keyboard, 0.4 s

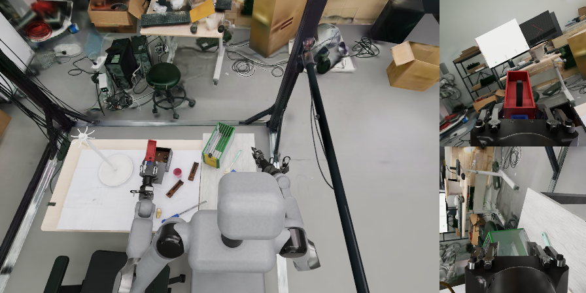R 174 1207 611, -35 45 82, 18 89 -41, 45. L -416 1224 574, -7 7 100, 91 41 4, 48. Camera 1365, -1 88 47, 100 1 0

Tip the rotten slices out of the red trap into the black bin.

L> d178 f48 s59 k14 e13 l12 x12
